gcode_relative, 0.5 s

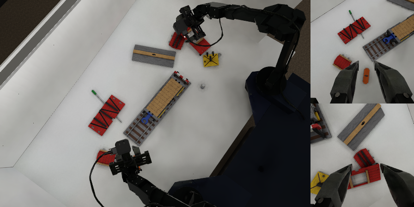R 424 -281 111, 30 27 -92, 91 -38 18, 69. L 297 272 163, 47 -33 -82, -58 -81 0, 36. Camera 177 251 1280, 13 -17 -98, -80 -60 0

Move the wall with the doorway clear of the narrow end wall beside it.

T1 G91 G1 X13.7 Y-50.6 Z-17.5 A-3.0 B5.1 C6.1 S69.0
T2 G91 G1 X0.0 Y-0.1 Z0.0 A0.0 B-0.1 C-0.1 S35.7
